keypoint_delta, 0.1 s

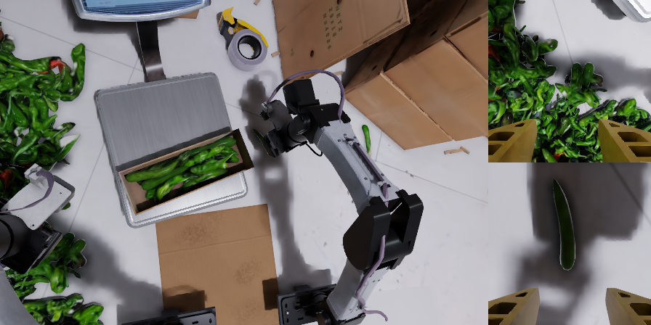R 295 770 151, 0 100 -1, 85 1 53, 44. L -213 580 -53, -1 100 1, 83 1 -55, 43. Camera 851, 25 96 11, 97 -25 0

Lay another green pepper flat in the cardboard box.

R500500500496500498504500502 L497502499504501496496501500
